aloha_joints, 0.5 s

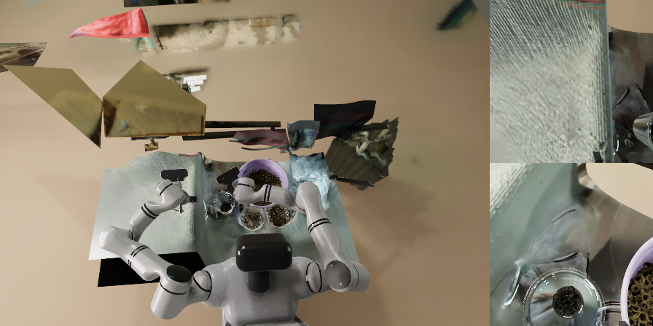R joints 84 113 -133 -60 -118 -75 224, 358 60 163, 19 12 -97, 48 -88 -2, 15. L joints -37 -73 107 106 115 98 -229, 336 268 235, 18 1 -98, 1 -100 -1, 21. Camera 12 29 1360, 40 -1 -92, -6 -100 -1
[-0.645, -1.277, 1.862, 1.842, 2.000, 1.705, -3.996, 0.32, 1.470, 1.971, -2.323, -1.039, -2.066, -1.302, 3.913, 0.24]

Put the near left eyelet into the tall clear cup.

[-0.645, -1.277, 1.862, 1.842, 2.000, 1.705, -3.996, 0.33, 1.507, 2.017, -2.335, -1.016, -2.073, -1.240, 3.791, 0.00]
